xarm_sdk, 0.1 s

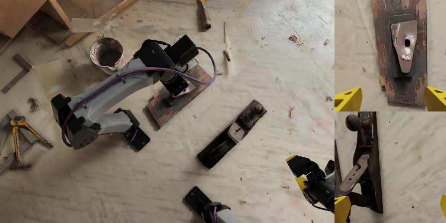R 300 -296 169, 25 50 -83, -5 -85 -53, 94. L 240 209 182, 29 4 -96, -12 -99 -7, 64. Camera 36 35 820, 16 16 -97, 71 -71 0
right.set_servo_cartesian([299.9, -295.8, 169.5, -147.2, -10.9, -10.4])
right.set_gripper_position(844)
left.set_servo_cartesian([239.9, 208.6, 181.7, -175.7, -16.2, -7.9])
left.set_gripper_position(575)

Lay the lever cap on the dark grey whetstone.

right.set_servo_cartesian([299.7, -295.9, 169.4, -147.3, -10.9, -10.4])
right.set_gripper_position(850)
left.set_servo_cartesian([234.4, 208.7, 181.7, -176.5, -14.8, -8.2])
